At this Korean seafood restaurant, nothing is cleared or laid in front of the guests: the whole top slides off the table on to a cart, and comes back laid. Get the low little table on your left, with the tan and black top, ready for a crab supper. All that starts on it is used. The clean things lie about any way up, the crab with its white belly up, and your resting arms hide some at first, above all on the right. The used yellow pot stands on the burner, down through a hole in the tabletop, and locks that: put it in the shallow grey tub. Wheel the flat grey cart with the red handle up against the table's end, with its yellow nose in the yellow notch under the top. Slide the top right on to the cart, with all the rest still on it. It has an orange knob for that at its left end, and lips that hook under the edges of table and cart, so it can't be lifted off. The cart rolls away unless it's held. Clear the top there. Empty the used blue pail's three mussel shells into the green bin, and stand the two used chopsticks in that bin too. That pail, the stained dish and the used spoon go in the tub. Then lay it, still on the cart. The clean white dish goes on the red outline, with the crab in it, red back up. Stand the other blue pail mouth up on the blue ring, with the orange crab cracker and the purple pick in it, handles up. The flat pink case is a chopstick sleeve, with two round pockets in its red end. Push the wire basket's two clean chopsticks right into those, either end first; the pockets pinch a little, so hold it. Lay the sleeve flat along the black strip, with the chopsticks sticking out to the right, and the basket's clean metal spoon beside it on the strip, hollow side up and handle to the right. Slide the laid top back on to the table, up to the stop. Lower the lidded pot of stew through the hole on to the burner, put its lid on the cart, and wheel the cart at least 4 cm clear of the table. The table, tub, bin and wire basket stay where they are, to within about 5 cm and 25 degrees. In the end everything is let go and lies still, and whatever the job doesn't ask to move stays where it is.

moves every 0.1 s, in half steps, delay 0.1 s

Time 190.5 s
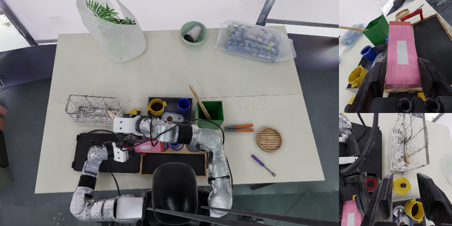C569 R454724329435566538508457590032e526694302 L473747310593526524510547412040e425733255

R498492507
R497490503
R497490505
R497490505
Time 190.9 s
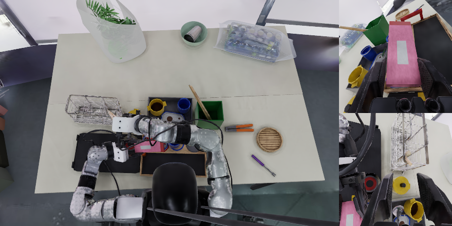C569 R454724329436567539509456590032e525693302 L473747310593526524510547412040e425733255

R497490503
R496492499
R498496499
hold
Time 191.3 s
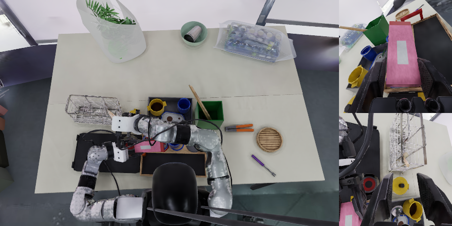C569 R454723329436566539509456589032e525693302 L473747310593526524510547412040e425733255

hold
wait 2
R484514511
R474524518
R470528526
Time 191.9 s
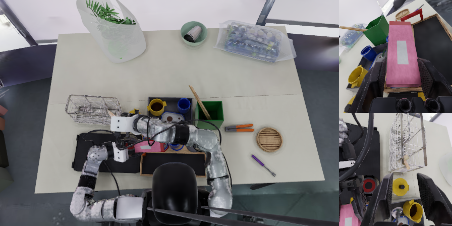C569 R451725330435566539509456589032e523694301 L473747310593526524510547412040e425733255

R481526527
R486524523
R489522518
R489518514
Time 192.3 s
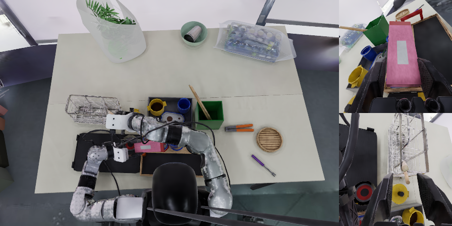C569 R447728333435565539510456589032e518696300 L473747310593526524510547412040e425733255

R491516511
R493516511
R493518511
R493518511
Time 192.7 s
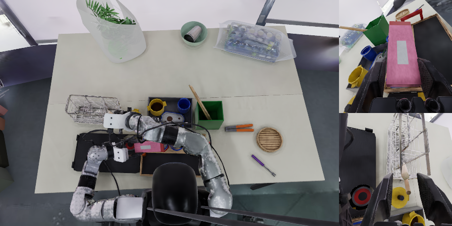C569 R445730334435565539510456589032e516697299 L473747310593526524510547412040e425733255

R498514509499500498469
R502508506499500498469
R503506503499500498484
R504508501
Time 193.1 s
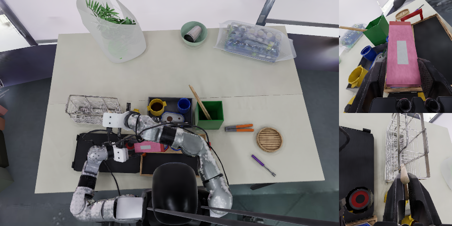C569 R444730336435565540510455589005e514698299 L473747310593526524510547412040e425733255

R504508501
R504510499
R504508499
R504508499
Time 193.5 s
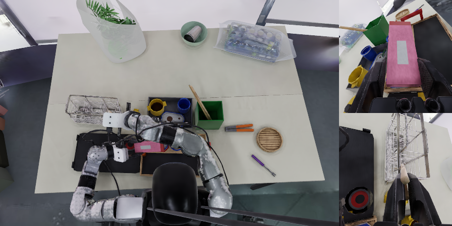C569 R444730336435564540510455589005e515698299 L473747310593526524510547412040e425733255

R504508499
R504506499
R504506501
R502506501
R502504501
R502504499
hold
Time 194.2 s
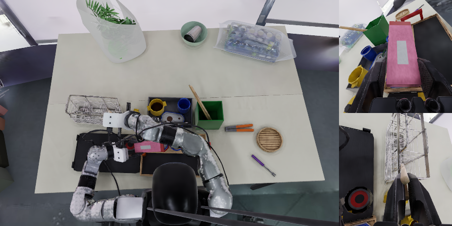C569 R444730336435564540510455589005e515697299 L473747310593526524510547412040e425733255

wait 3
R507474502498498499497
R513444500494496495497
R511446503495498497497
R517438495504494507497
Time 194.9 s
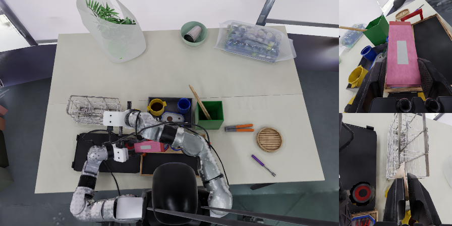C569 R446726335437569536506458591005e517694299 L473747310593526524510547412040e425733255

R528434483510488514497
R532422468515482516497
R514448464510484512497
R514442469510482512497
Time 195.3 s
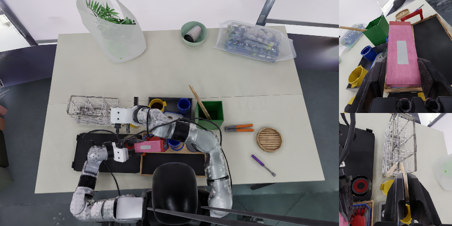C569 R454717334433564537504453588005e526690300 L473747310593526524510547412040e425733255

R522430475508478514497
R533414478511476517497
R517432478513478515497
R523440479506482519497
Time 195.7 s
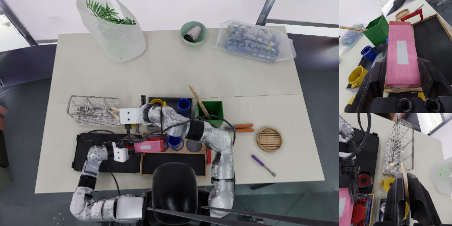C569 R461709331427560531498452588005e536688301 L473747310593526524510547412040e425733255

R540442482497486524497
R548444486493490525497
R547458476483492528497
R553468474476498530497
